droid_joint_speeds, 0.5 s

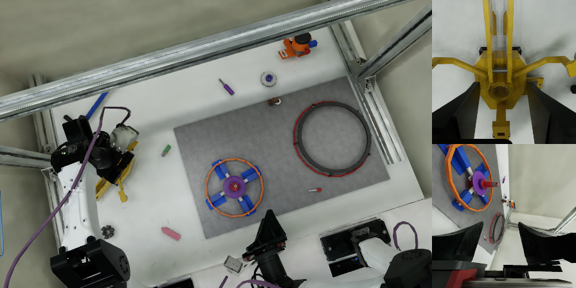R joints 93 97 55 -42 73 2, 146 -44 138, 95 8 -29, 29 -9 95, 86. L joints 4 124 101 -62 7 57, 418 347 61, 12 -13 -98, 79 61 1, 61. Camera 233 70 956, 18 -5 -98, -28 -96 0

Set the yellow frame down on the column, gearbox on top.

[0.00, 0.00, 0.00, 0.00, 0.00, 0.00, 0.00, 0.00, 0.00, 0.01, -0.01, 0.00, 0.00, 0.30]
